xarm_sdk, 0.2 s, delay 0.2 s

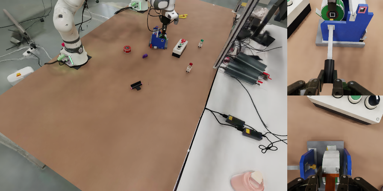R 479 4 113, 1 0 -100, 35 -94 0, 35. L 414 184 88, 18 -55 -81, -94 -35 3, 20. Camera 859 -1163 863, -24 55 -80, 88 47 6
right.set_servo_cartesian([478.7, 3.8, 112.6, 179.9, -0.8, 20.6])
right.set_gripper_position(336)
left.set_servo_cartesian([413.7, 183.7, 87.7, 178.0, -35.4, -68.5])
left.set_gripper_position(196)

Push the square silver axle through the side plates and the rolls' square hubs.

right.set_servo_cartesian([479.4, 3.4, 112.3, 180.0, -0.9, 20.6])
right.set_gripper_position(0)
left.set_servo_cartesian([417.7, 170.3, 91.7, 178.4, -35.4, -68.7])
left.set_gripper_position(3)
